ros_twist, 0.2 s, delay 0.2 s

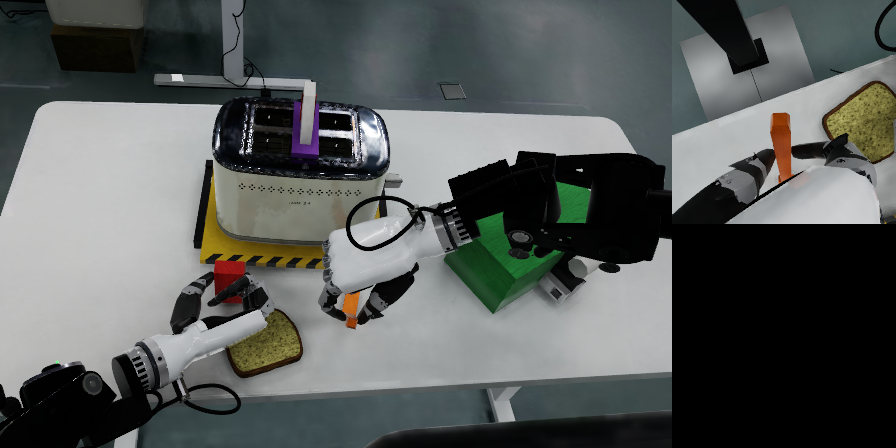R 320 71 95, -33 12 -93, 34 94 0, 10, tips 17 135 182, 22 167 203, 3 129 154, -17 138 147, -37 148 142. L 411 217 66, 98 -9 -20, -9 -100 0, 37, tips -25 102 198, -29 172 207, -4 124 152, 14 136 145, 32 148 139. Camera -3 196 690, 62 -16 -77, -11 -99 12

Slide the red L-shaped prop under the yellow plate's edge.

right_twist: {linear: {x: 0.016, y: -0.006, z: 0.000}, angular: {x: 0.01, y: 0.00, z: 0.00}}
right_gripper: {position: 0.000}
right_thumb: {thumb_x: 0.000, thumb_y: 0.000, thumb_z: 0.000}
right_index: {index_x: 0.000, index_y: 0.000, index_z: 0.000}
right_middle: {middle_x: 0.000, middle_y: 0.000, middle_z: 0.000}
right_ring: {ring_x: 0.000, ring_y: 0.000, ring_z: 0.000}
right_little: {little_x: 0.000, little_y: 0.000, little_z: 0.000}
left_twist: {linear: {x: 0.000, y: 0.000, z: 0.000}, angular: {x: 0.00, y: 0.00, z: 0.00}}
left_gripper: {position: 0.022}
left_thumb: {thumb_x: 0.000, thumb_y: 0.000, thumb_z: 0.000}
left_index: {index_x: 0.000, index_y: 0.000, index_z: 0.000}
left_middle: {middle_x: 0.000, middle_y: 0.000, middle_z: 0.000}
left_ring: {ring_x: 0.000, ring_y: 0.000, ring_z: 0.000}
left_little: {little_x: 0.000, little_y: 0.000, little_z: 0.000}
